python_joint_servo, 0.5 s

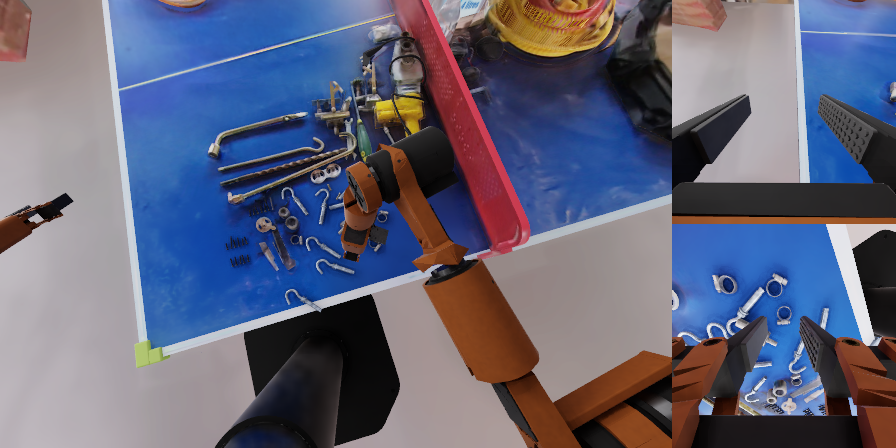R joints 101 -92 -100 -81 0 93 132, 286 -212 66, 0 0 -100, -85 53 0, 37. L joints -79 -90 104 -101 16 46 -21, 534 384 147, 71 0 -71, 2 -100 2, 72. Torso joints 120. Base. Camera 195 -171 651, 23 -1 -97, -28 -96 -5
right.servo_j([1.771, -1.606, -1.744, -1.419, 0.001, 1.620, 2.307])
right.gripper.move(0.037)
left.servo_j([-1.371, -1.569, 1.814, -1.755, 0.277, 0.805, -0.364])
left.gripper.move(0.072)
torso.move(0.120)
base.move(0.000, 0.000, 0.000)

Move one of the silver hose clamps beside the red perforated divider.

right.servo_j([1.767, -1.600, -1.750, -1.385, 0.006, 1.581, 2.300])
right.gripper.move(0.039)
